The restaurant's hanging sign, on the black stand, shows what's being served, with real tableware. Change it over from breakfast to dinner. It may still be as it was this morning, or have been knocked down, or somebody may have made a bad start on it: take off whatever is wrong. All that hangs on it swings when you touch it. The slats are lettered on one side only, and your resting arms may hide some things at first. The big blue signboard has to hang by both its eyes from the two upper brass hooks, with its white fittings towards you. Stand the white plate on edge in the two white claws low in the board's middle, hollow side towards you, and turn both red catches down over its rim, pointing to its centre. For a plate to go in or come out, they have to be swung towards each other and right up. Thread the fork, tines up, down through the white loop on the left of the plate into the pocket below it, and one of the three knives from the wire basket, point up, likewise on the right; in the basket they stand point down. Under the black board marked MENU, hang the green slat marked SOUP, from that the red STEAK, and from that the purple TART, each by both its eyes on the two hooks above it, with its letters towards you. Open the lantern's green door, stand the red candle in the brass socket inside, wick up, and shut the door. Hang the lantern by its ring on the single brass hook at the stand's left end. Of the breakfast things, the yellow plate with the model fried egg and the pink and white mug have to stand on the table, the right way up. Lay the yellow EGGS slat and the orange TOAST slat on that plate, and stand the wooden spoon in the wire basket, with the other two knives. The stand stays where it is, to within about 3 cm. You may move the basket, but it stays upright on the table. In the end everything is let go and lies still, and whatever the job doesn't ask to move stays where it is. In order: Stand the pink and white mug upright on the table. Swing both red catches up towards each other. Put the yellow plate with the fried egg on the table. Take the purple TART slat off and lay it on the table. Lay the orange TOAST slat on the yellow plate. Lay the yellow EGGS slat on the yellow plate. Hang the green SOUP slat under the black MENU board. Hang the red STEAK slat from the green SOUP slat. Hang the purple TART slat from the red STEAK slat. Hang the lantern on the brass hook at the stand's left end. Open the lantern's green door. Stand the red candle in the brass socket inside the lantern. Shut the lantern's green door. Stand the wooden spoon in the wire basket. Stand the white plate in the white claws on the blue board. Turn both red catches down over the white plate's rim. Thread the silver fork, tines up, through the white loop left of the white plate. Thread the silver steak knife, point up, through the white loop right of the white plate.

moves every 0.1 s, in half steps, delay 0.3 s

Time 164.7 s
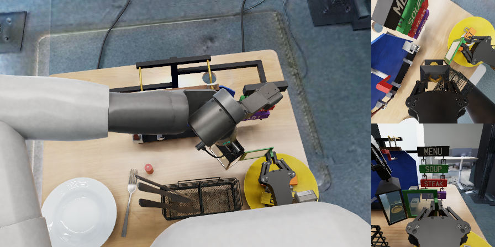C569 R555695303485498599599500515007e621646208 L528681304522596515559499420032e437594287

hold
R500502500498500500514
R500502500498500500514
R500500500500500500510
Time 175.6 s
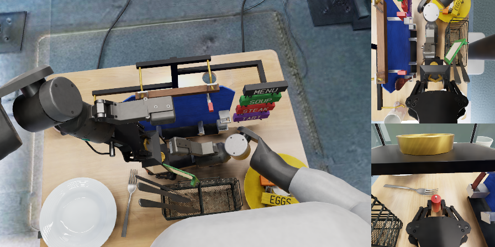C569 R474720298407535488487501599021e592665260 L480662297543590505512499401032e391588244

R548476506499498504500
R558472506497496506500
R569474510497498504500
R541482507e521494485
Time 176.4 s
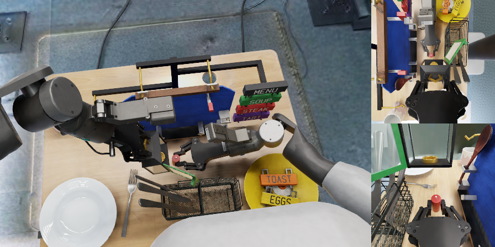C569 R494708300406529483483502599021e606659257 L480662297543590505512499401032e391588244

R542482505 L518502503
R554474503500498502500 L535504508500502498490
R567472510500498502500 L543506507
R542482505 L528504503
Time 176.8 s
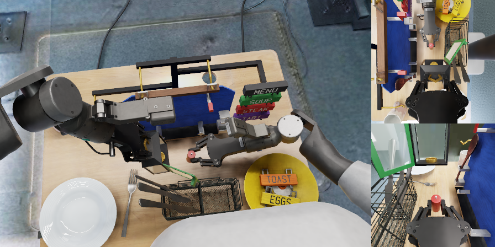C569 R504703302405527483482502598021e612656256 L481662297543590505513499401032e392588244

R542482505502500502500 L536504504
R554474503 L553506509498500498490
R567472510500502502500 L565508509
R542480505 L542508505
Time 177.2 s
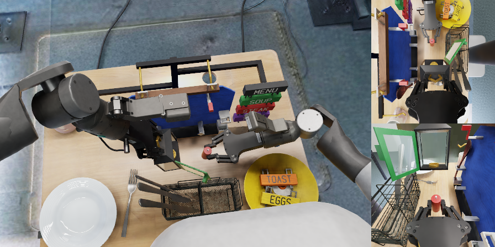C569 R516698303405525481481502598021e619651254 L489663299543590505513500401032e396587252

R542482503 L544508504
R555472501502502502500 L559510508
R568470508e538452494 L572512506
R540482503e526464502 L546508502
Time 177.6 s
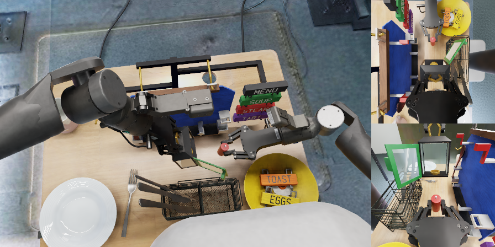C569 R525694304405524482482502598021e623646253 L498664301544590505512499401032e401587260

R540484501500502500500 L547510500
R555474501 L560514502
R564474505502504500500 L569516500
R556476506 L563514499
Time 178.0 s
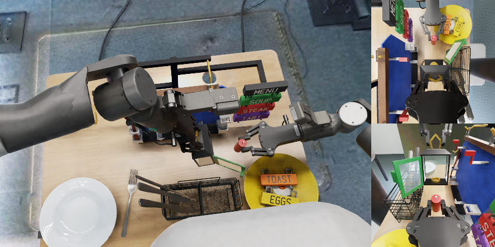C569 R537688305404522484484501599021e630638251 L510665303544590505513499401032e410588271

R546482502502504500500 L555514499500502502490
R536484502e516464499 L545512498
R522492500e511472504 L527506498
R502500498 L521506497e525484510
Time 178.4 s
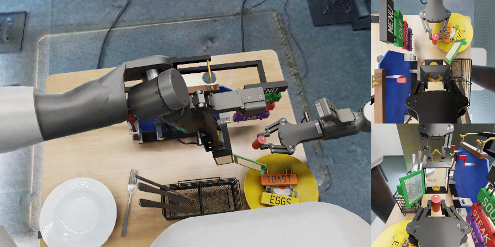C569 R547683306403522486486500599021e633633249 L522668303544590505512499401032e417590277

R490500498 L523506498502500502490e529482511
R489500496 L520506501
R492500497 L514506500
R490502498 L506504499
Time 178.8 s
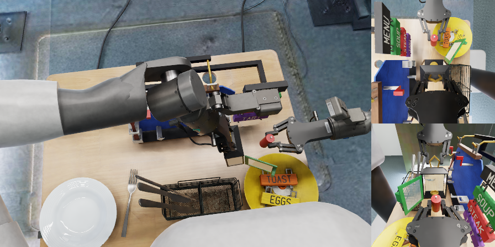C569 R550682306403522487487500599021e635629249 L528669303543590505512500401032e424590281

R488504498 L503502496e506484499
R486502498e501492506 Le506480499
R486502498e503490509
R489502496
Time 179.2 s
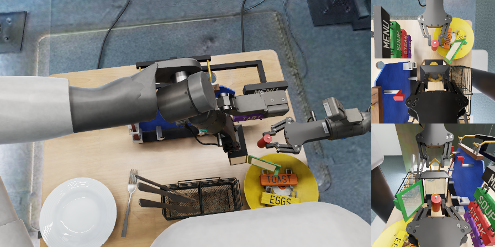C569 R548682306403522487487500599021e635629249 L530670303543590505512500401032e426589282

R489500496
R494500499
hold
hold
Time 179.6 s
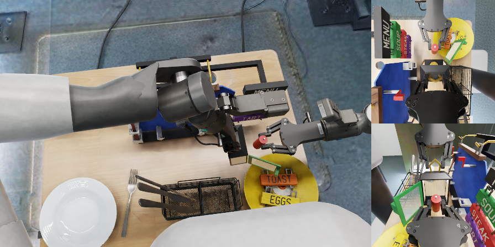C569 R546682305403522487487500599021e635628250 L530670303542590505512500401032e427587282

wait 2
R486504498
R472508495
R466508494
R468506495
R470504495
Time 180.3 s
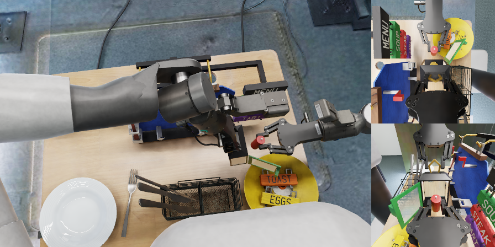C569 R543683305403522488487500599021e634629251 L530670303542590505512500401032e427587282

R474504496502500502500
R484502497
R486500498
R487502496
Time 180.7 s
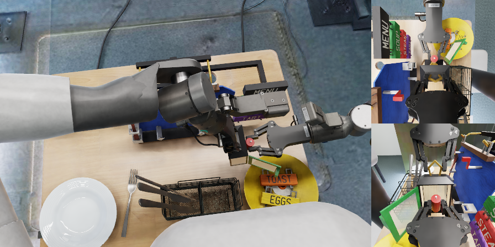C569 R538685304403522488487500599021e633631251 L530670303542590505512500401032e427587282

R487502496
R490502496
R490500496
R488500498
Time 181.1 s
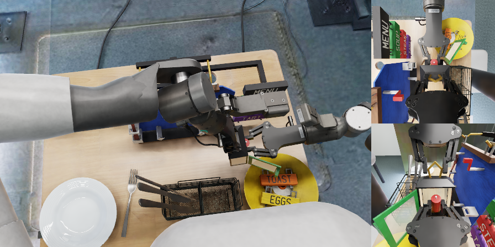C569 R535685304403521488487499599021e633633252 L530670303542590505512500401032e427587282

R486502498
R490500496e498496510
R496498497e501492508
hold
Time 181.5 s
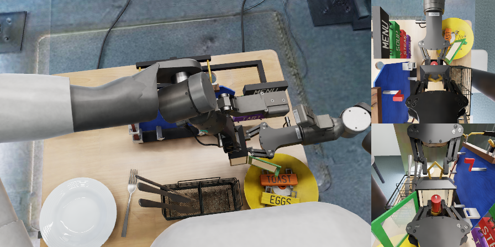C569 R534686304403521488487499599021e632633252 L530670303542590505512500401032e427587282

hold
hold
R500502500
R500506500
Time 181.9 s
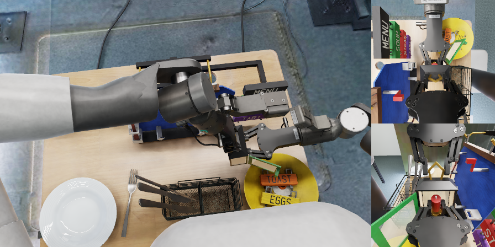C569 R533686304403521487487499599021e632633253 L530670303542590505512500401032e427587282

R500508500
R502510500
R502508500
R502506498
R500504498
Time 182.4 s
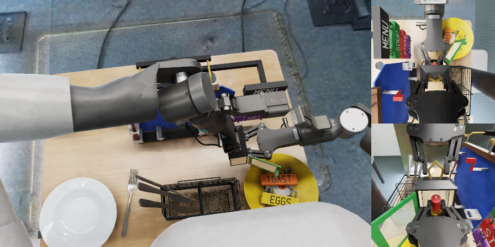C569 R533686304403521488487499599021e632633253 L530670303542590505512500401032e427587282

R502504498
R505502497
R504502499
R504502499
R504502499
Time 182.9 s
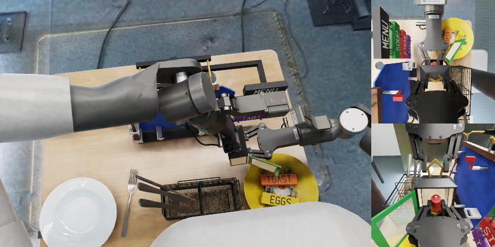C569 R533687304403521488487499599021e632633253 L530670303542590505512500401032e427587282

R506502499
R506502499
R504502501
R504502501
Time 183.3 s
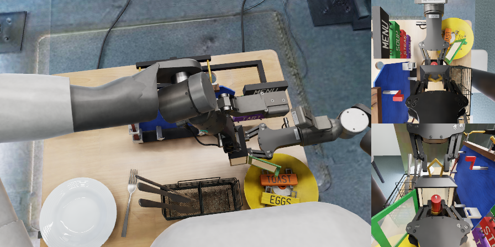C569 R534687304403521488487499599021e632633253 L530670303543590505512500401032e427587282

R502502500500500498500
R502504500501500496500e503488507
R502504500499500494500e505486507
R500502500499500494500
R500502500501500492500
R500504500502500490500
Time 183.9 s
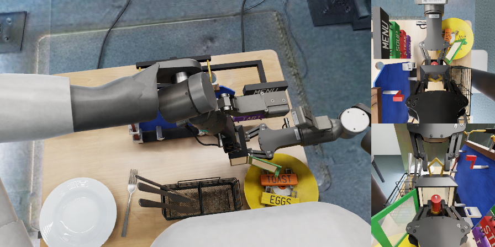C569 R534687304403522487487499599021e632632254 L530670303543590505512500401032e427587282

R500504500501500492500
R500502500501500492500
R500502500501500492500
R500502500501500492500
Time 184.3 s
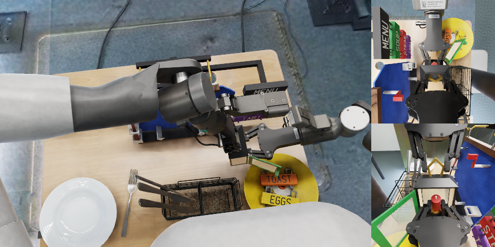C569 R533688304405527487487499599021e633630254 L530670303543590505512500401032e427587282

hold
hold
hold
hold
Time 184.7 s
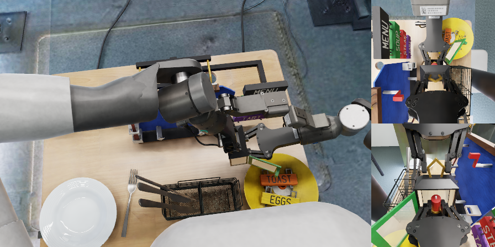C569 R533688304406532488487499599021e634629254 L530670303543590505512500401032e427587282

R502502500500500500514
R502502500500500500506
hold
hold
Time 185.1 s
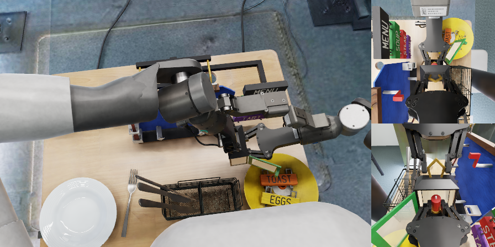C569 R533688304406532488487499599023e634629254 L530670303542590505512500401032e427587282

hold
hold
hold
hold
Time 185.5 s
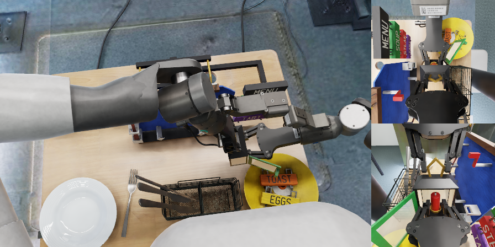C569 R533688304406532488487499599028e634629254 L530670303542590505512500401032e427587282

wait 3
R518494501
R536488504
R529492507
R525490508
R528488505
R529490509
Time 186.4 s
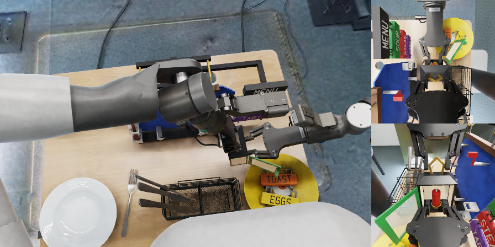C569 R537687304406532487486499599028e635627253 L530670303542590505512500401032e427587282

R521490506
R513494504
R511494504
R511494504
